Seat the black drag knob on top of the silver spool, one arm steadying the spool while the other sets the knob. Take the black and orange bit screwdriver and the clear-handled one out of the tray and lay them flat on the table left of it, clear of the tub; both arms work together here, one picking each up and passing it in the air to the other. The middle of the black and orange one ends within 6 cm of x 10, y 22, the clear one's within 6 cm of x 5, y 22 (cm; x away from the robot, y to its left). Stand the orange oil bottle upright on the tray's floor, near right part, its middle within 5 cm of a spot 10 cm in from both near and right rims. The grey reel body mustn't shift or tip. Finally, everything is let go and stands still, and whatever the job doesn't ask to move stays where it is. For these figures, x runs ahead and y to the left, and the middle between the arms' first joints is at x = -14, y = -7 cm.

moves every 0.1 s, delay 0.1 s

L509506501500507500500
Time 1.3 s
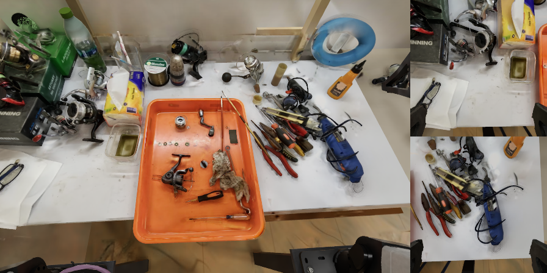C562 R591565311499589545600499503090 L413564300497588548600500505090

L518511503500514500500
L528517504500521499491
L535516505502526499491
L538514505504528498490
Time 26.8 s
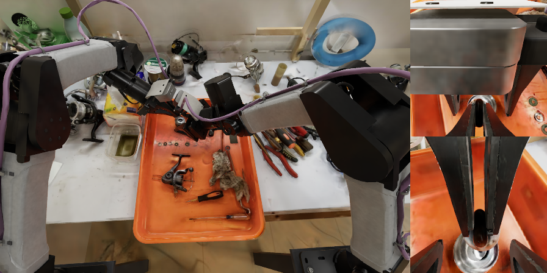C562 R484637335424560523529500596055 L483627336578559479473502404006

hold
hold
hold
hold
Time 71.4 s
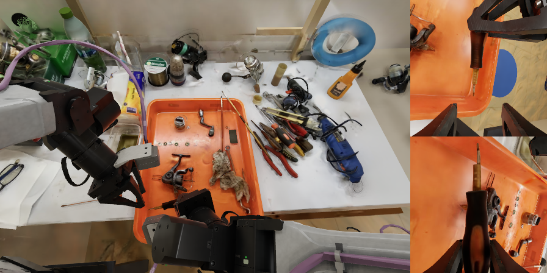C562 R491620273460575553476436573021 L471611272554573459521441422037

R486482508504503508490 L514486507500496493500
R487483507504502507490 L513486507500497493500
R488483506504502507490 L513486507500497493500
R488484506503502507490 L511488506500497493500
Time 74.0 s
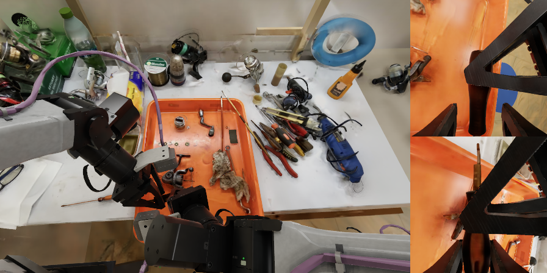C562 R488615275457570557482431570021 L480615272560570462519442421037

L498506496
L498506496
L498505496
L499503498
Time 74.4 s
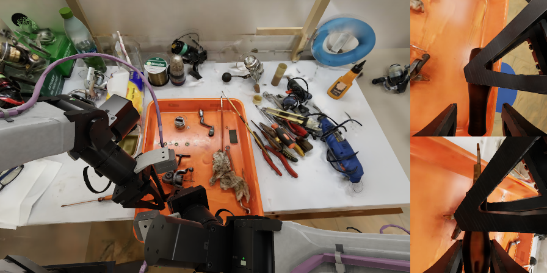C562 R488615275457570557482431570021 L480615271560570462519441422037

L499502499
hold
hold
hold
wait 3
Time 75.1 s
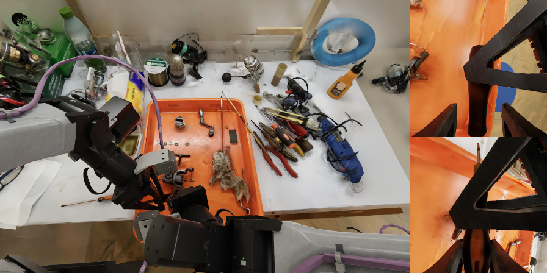C562 R488615275457570557482431570021 L480616270560570461520440422037

hold
hold
L500500500499500500463
L500500500499500500463
L500500500500500500484
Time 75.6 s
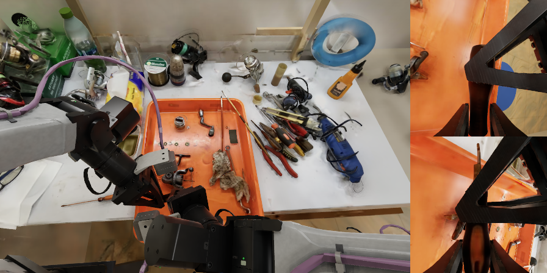C562 R488616275457570557482431570021 L480616270560570461520440422017

L500499500500500500484
L500500500500500500484
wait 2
R500499500500500501522
R500499500500500501522
R500499500500500500519
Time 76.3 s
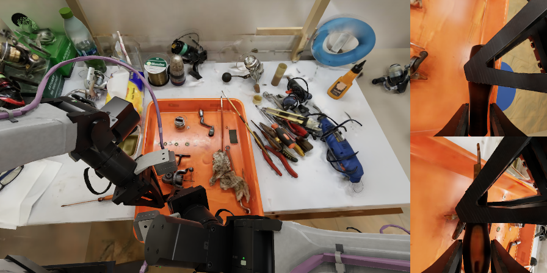C562 R488616275457570557481431570032 L480616270560570461520440423017

hold
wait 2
R512493495500504503500
R522486491499508505500
R536483494499512507500 L489500504504501501490
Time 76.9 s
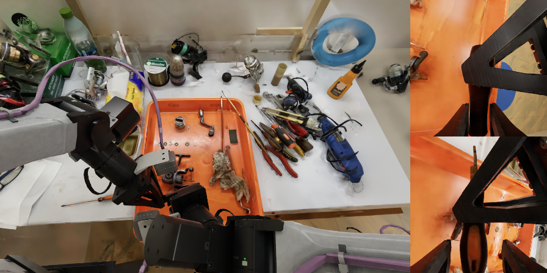C562 R488612274455568557485431571042 L480616270560570461520440423017

R546487499498515507500 L477500509508501502490
R541498504499514504500 L476500508508502502490
R540504512498515503500 L468500509512503503490
R540506519498515503500 L463499509515505504490
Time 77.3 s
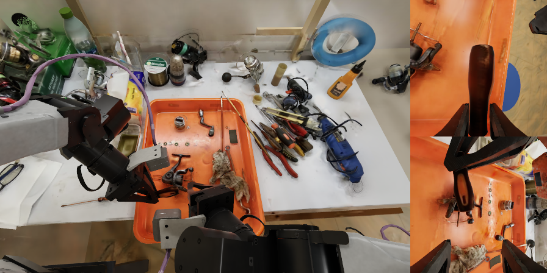C562 R497605273454564561499431572042 L476617273560571464521443421017

R546506524498516504500 L456499512517505504490
R538505521499513503500 L464499509514506504490
R536504520499513504500 L464500507514507504490
R536505521498513504500 L462500507515507505490
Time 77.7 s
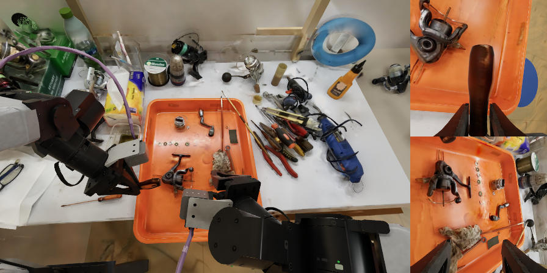C562 R508604279458562566512432572042 L465617278559576474522453414017

R542505525498514506500 L456499510517506505490
R533504518498511505500 L464498507515506505490
R530505515497510505500 L465499506514508505490
R530505516496510506500 L463499506515508505490
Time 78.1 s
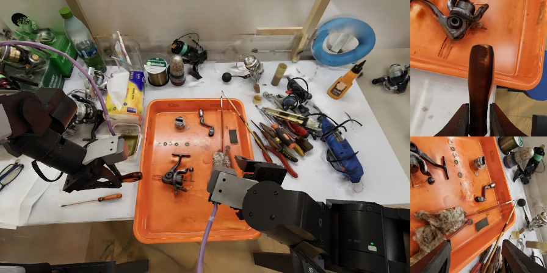C562 R519602287463559572527433569042 L454617282557581484522466409017

R538507521496512507500 L456499509516507506490
R530507515496509505500 L465498507514506505490
R527507513496507505500 L467499507514507506490
R527508515496507505500 L465499509515508506490
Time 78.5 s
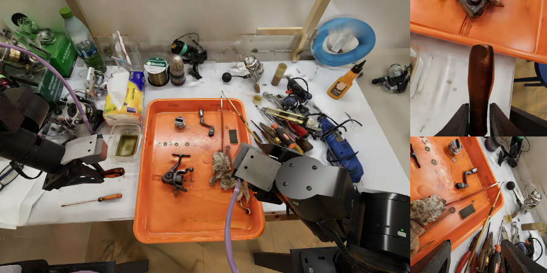C562 R530599295468557576541436565042 L443618285555583492521478405017

R535509519496510506500 L458499513517507506490
R526509514497507505500 L466499512515506506490
R523508513497505505500 L475503511513507505490
R524508515497506506500 L481508511511506505490
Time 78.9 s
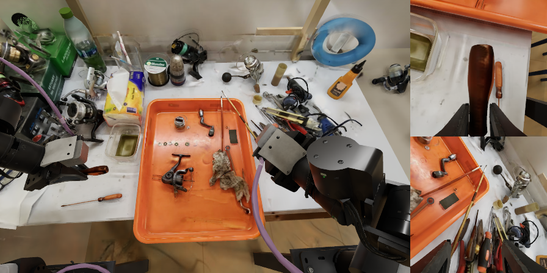C562 R540599301473556579554441560042 L433619287553585501520489403017

R531506520497508508500 L481512510510505505490
R522506515497505506500 L484512507507504504490
R520507514497504507500 L488515503504503504490
R521507516497504508500 L492518502502503503490
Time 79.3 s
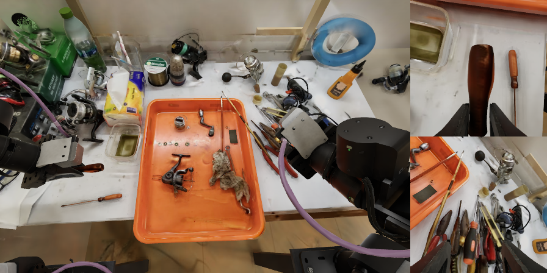C562 R551598308480555581565446553042 L429621290551586506517497401017

R528507521498507509500 L492521501501502503490
R520508516498505507500 L492517501501502503490
R517509515498504507505 L493517501502501504490
R520509517498504508505 L493517502502501504490
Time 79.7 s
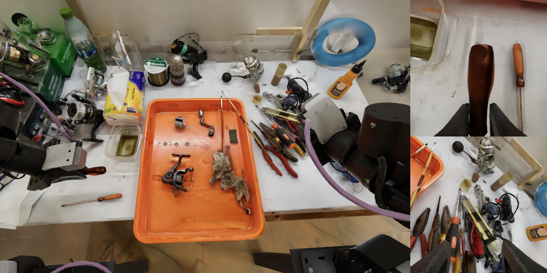C562 R561598314485554583574451546043 L429627290552585506516497401017

R528507522498507510500 L494521500502501503490
R521505518499505508500 L494517501501501503490
R517502519500504509500 L494515501502501503490
R519498523501505510500 L494513503502501503490
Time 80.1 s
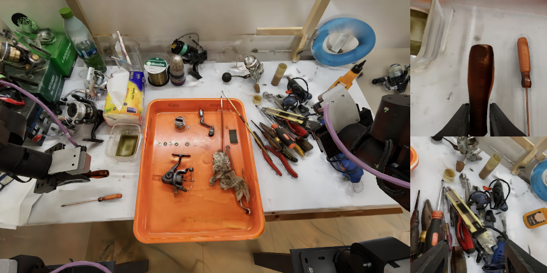C562 R572601319490556582582458539046 L429632289552586506516497401017

R527497528501508511500 L494515501501501503490
R521497523502507510500 L495512500501501503490
R520496523502506510507 L495510500501501503490
R522497524502507511507 L495509500501501503490
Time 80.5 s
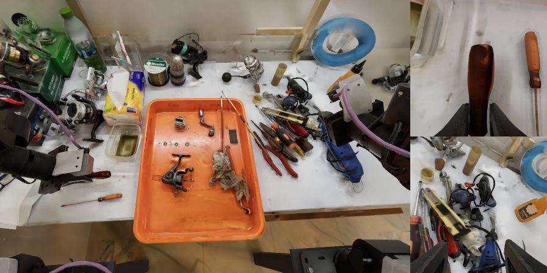C562 R581601326495557582588464531048 L429635290551586506516498401017

R530499529502510512500 L495510500501501503490
R523499523502508510500 L495508499
R522500523502507510500 L495508499
R524499524502508511500 L495508499
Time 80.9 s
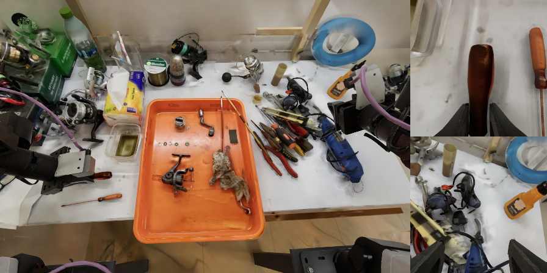C562 R590602333499557582593471521053 L428637290551586507516499401017

R532500528501511512500 L495510498
R524501522501508510500 L495508498
R524502522501508511506 L495506499
R526503523501509511506 L495504499
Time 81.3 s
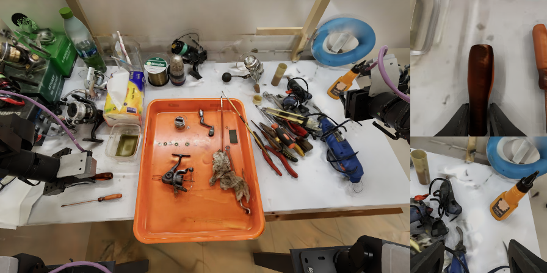C562 R600601340504557582597478511054 L428639290551586507515499401017

R533505527500511512500 L495503499
R525505521500509510500 L496503498
R521507521501509510500 L496503497
R518510520500509511500 L496503498
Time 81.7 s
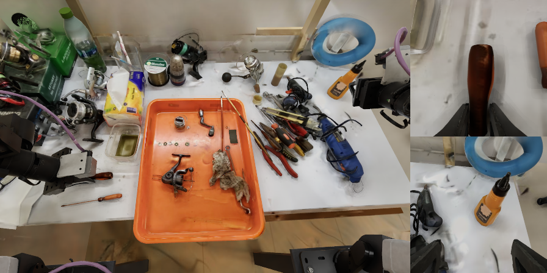C562 R609601347508557582599485500058 L428639290550586508515500401017

R520512522500509510500 L497502498
R520512519500509509500 L498501499
R515510513500507507500
R510511512500506506500
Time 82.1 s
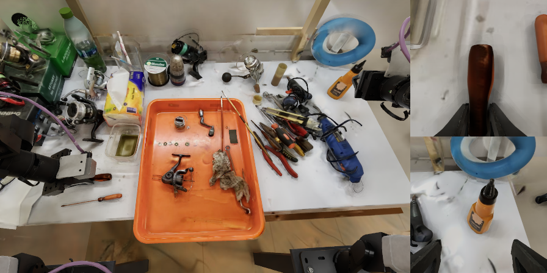C562 R614603353510558581599492493058 L427640290549587507515500401017

R508512511500506506500
R507513511500506506500
R506514510499505505500
R505512510500505504500
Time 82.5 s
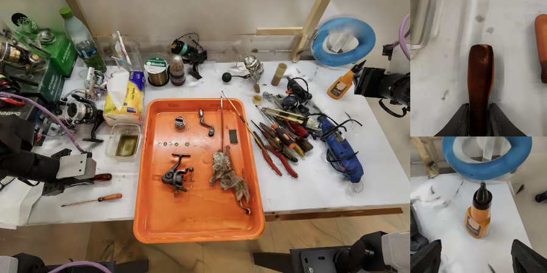C562 R616605356512559580599497488058 L427640290549587507514500401017

R505512511500504504500
R505512510500504504500
R504511509500504504500
R502510506500503503500
